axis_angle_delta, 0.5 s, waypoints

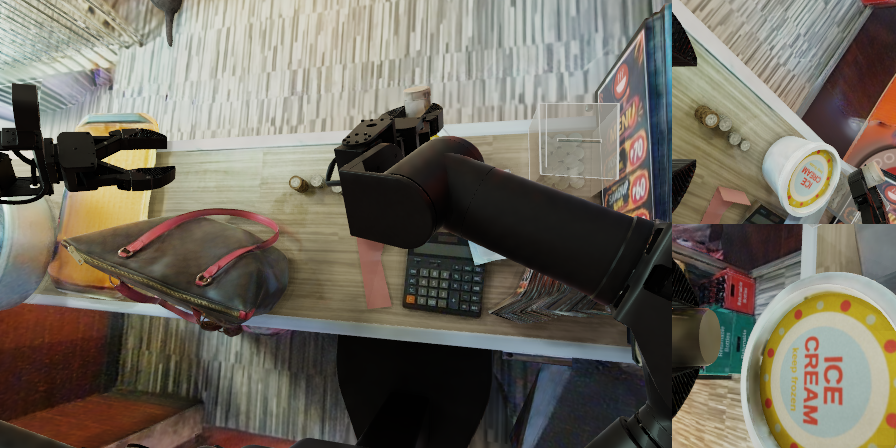R 569 -129 193, 61 -17 -78, 8 99 -15, 41. L 497 289 276, 22 -67 -71, -81 -52 25, 68. Camera 306 -204 844, 12 30 -95, 3 -95 -30

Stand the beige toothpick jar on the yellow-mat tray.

right position: -3.3 15.2 0.5; rotation: -0.11 -0.63 0.77 34.5; gripper: 3.4
left position: 0.4 -6.3 0.8; rotation: -0.43 -0.31 -0.85 5.7; gripper: 6.8
